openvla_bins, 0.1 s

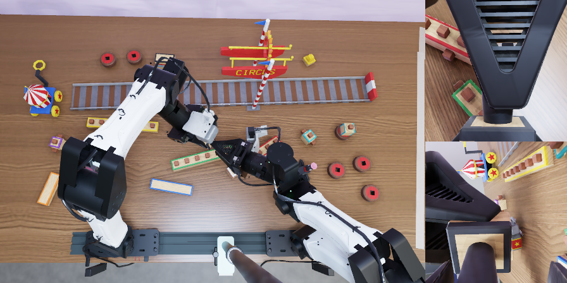R 15 19 782, -85 -36 39, 22 42 88, 47. L -17 -4 786, 60 53 59, -49 84 -25, 30. Camera 912, 2 -28 -96

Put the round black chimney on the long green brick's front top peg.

126 127 129 128 129 127 125 128 128 128 128 128 128 0
